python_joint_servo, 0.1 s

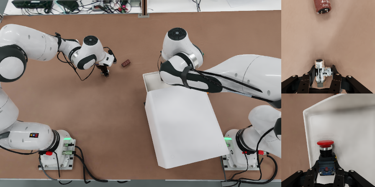R joints -58 -13 106 -127 17 131 120, 345 -109 183, 0 1 -100, -99 -14 0, 39. L joints -4 25 -24 -131 24 153 17, 457 274 14, 0 0 -100, -89 -45 0, 41. Camera -78 8 1035, 35 2 -94, 0 -100 -2
right.servo_j([-1.004, -0.230, 1.852, -2.212, 0.301, 2.282, 2.102])
right.gripper.move(0.039)
left.servo_j([-0.066, 0.439, -0.413, -2.294, 0.421, 2.668, 0.294])
left.gripper.move(0.041)

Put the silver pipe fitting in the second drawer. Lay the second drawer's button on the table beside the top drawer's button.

right.servo_j([-0.938, -0.190, 1.787, -2.201, 0.246, 2.249, 2.143])
right.gripper.move(0.000)
left.servo_j([-0.046, 0.405, -0.437, -2.304, 0.393, 2.647, 0.315])
left.gripper.move(0.000)
